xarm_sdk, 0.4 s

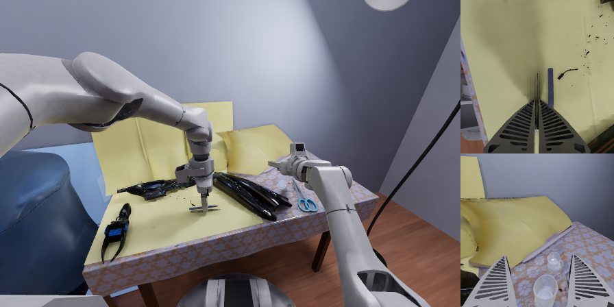R 517 -222 126, 91 3 -42, 2 -100 -3, 119. L 331 127 20, 0 0 -100, 99 10 0, 3. Base. Camera -241 24 571, 89 0 -46, 0 -100 0
right.set_servo_cartesian([516.7, -222.0, 126.1, -176.2, -65.1, -2.4])
right.set_gripper_position(840)
left.set_servo_cartesian([331.3, 127.0, 20.0, -179.8, 0.0, 95.8])
left.set_gripper_position(18)
base.move(0.0, 0.0, 0.0)

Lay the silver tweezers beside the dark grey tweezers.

left.set_servo_cartesian([333.3, 126.0, 18.3, -180.0, 0.0, 95.8])
left.set_gripper_position(144)
base.move(-0.2, 0.1, 0.0)
